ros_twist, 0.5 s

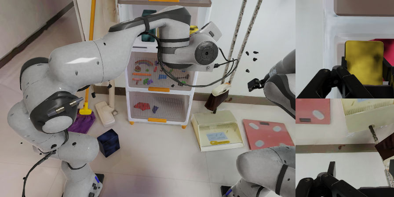R 350 -432 408, 50 1 -87, -1 100 0, 88. L 420 -82 615, 95 3 -32, -2 100 1, 57. Camera -424 30 1002, 74 7 -66, 9 -100 1

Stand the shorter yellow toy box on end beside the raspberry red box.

right_twist: {linear: {x: 0.000, y: 0.000, z: 0.000}, angular: {x: 0.00, y: 0.00, z: 0.00}}
right_gripper: {position: 0.089}
left_twist: {linear: {x: 0.018, y: 0.011, z: -0.020}, angular: {x: 0.01, y: 0.00, z: -0.01}}
left_gripper: {position: 0.017}
